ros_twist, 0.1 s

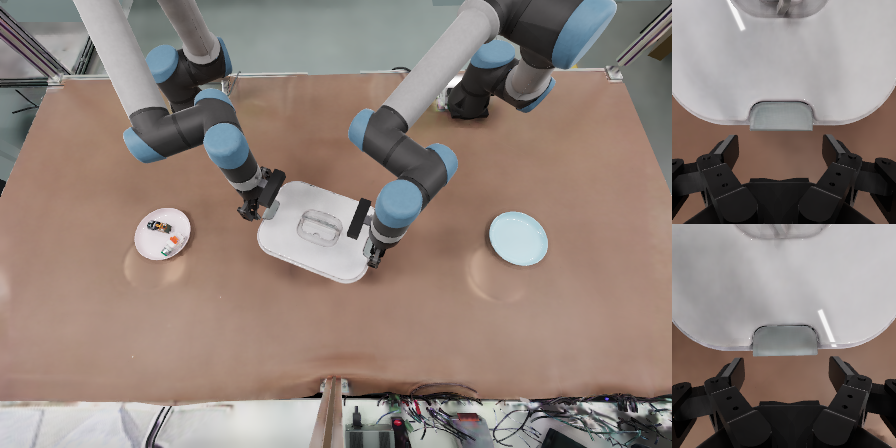R 488 -188 188, 0 0 -100, 92 -39 0, 75. L 621 131 192, 1 0 -100, -92 38 -1, 75. Camera 822 27 940, -34 -1 -94, 2 100 -2

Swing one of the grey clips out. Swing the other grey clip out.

right_twist: {linear: {x: 0.001, y: 0.004, z: -0.035}, angular: {x: 0.00, y: 0.00, z: 0.00}}
right_gripper: {position: 0.075}
left_twist: {linear: {x: -0.004, y: 0.000, z: -0.031}, angular: {x: 0.00, y: 0.00, z: 0.00}}
left_gripper: {position: 0.075}
